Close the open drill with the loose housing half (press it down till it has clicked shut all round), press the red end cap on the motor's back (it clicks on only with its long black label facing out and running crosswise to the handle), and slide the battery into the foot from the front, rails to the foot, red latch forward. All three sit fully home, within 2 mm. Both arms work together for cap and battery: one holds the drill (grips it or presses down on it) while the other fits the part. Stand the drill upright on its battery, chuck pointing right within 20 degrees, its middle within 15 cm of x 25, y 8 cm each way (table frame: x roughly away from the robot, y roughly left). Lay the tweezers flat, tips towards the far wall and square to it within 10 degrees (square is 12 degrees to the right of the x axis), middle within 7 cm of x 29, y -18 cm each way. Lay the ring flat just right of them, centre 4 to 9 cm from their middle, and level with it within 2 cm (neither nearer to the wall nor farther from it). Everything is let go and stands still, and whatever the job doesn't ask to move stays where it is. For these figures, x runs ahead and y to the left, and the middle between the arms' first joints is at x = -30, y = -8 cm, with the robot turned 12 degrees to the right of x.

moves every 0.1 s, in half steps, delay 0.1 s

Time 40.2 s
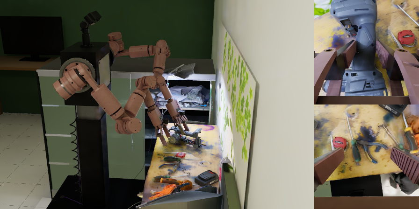C520 R517696656541591491478500402082e466654612 L544709715545584470443501418038e508597791

hold
L502508500
L504518500502498500490
L504524500
L502526498
L500524498
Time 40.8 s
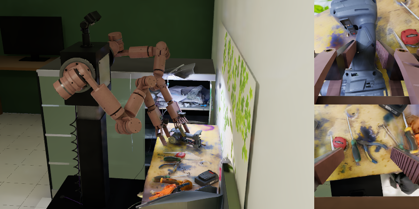C520 R517696656541591491478500402082e466654612 L545713715545584471444501417037e508599789

L498522498
L500518500
L500512500
L500508500
L500508500
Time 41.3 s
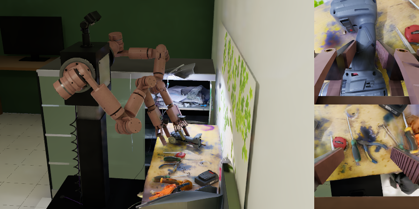C520 R517696656541591491478500402082e466654612 L545717715545584471443501418037e507603788

L500506500
L500506500
L500506500
L498504500
hold
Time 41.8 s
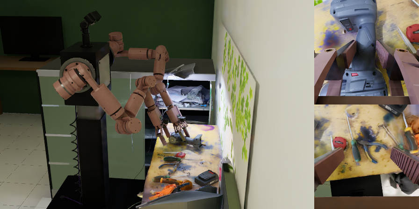C520 R517696656541591491478500402082e466654612 L545719715545584471443502418037e507605788

hold
hold
hold
L500500500498500500539
L500500500498500500539
L500502502500500500530
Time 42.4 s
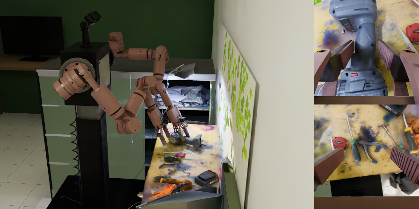C520 R517696656541591491478500402082e466654612 L545719715545584470443502418055e507605788

L500500500500500500511
hold
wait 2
L500502504502500504500
L503502508503498508500
L503504516503494512500
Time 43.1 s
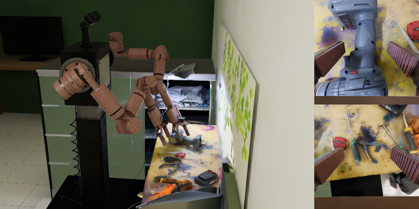C520 R517696656541591491478500402082e466654612 L544720715543586471444500417075e507604788

L498512522504492518500
L492518521504492518500
L487522515503492516500
L487520511503496512500
L491514507503498508500
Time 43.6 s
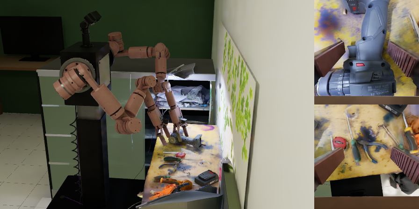C520 R517696656541591491478500402082e466654612 L542724720531592476450495414075e506600784

L496508502
hold
hold
hold
hold
R500500500500500500460 L498500502500498500464
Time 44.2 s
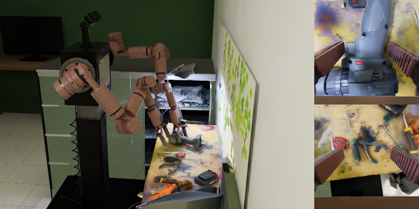C520 R517696656541591491478500402082e466654612 L541726721529593478450495413075e506600782

R500500500500500500460 L498500502500498500464
R500500500500500500461 L500500500500500500474
R500500500500500500480 L500500500500500500478
R499508508500498500495 L500490500500500500478
R497514516500496500500 L500480500500500500478
